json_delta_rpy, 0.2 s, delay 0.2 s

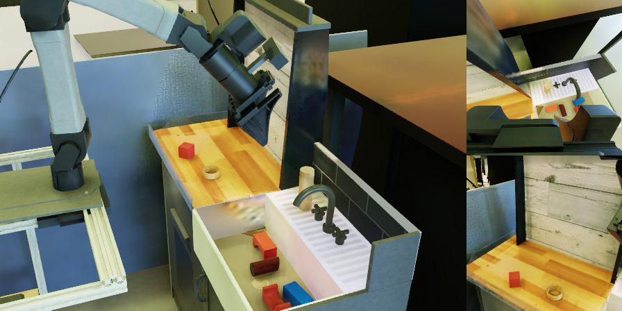R 368 -106 257, 64 -17 -75, -25 -97 0, 50. Camera -40 -1031 761, 31 82 -48, 93 -36 0

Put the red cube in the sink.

{"arm": {"position": {"x": -10.2, "y": 15.9, "z": -6.4}, "rotation": {"roll": 0.2, "pitch": 2.1, "yaw": 4.5}, "grip": 0.82}}
